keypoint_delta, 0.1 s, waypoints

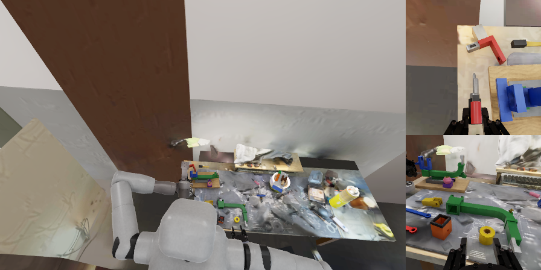R 225 1147 269, -14 19 97, 99 -5 15, 40. L -90 1148 573, 1 79 61, 100 0 -2, 19. Camera 1193, 2 76 65, 100 -2 0

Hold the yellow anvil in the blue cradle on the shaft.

R494507498514505506524508496 L500501499486498502515498502
